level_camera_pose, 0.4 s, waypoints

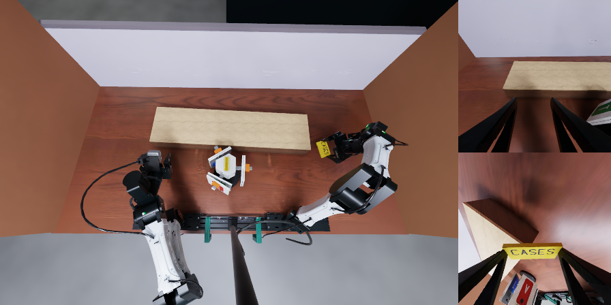R 472 777 305, -28 91 31, 38 40 -83, 79. L -258 683 230, 4 36 93, 100 0 -4, 49. Camera 896, 1 94 34, 100 -1 0
R618694326472591531538540417079 L436671308504536593600500496049

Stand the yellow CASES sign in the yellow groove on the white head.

R607690332468588536556548432065 L436672307504537593600500495050
